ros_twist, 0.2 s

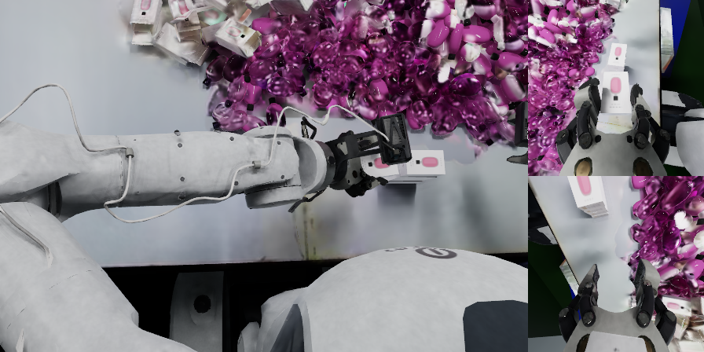R 315 -362 164, 6 33 -94, 98 -18 0, 65. L 273 -85 176, 12 -85 -51, -99 -14 0, 51. Camera 147 212 852, 15 -15 -98, -3 -99 14

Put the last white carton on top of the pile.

right_twist: {linear: {x: 0.000, y: 0.000, z: 0.000}, angular: {x: 0.00, y: 0.00, z: 0.00}}
right_gripper: {position: 0.065}
left_twist: {linear: {x: 0.008, y: -0.082, z: -0.008}, angular: {x: -0.25, y: -0.05, z: -0.23}}
left_gripper: {position: 0.048}
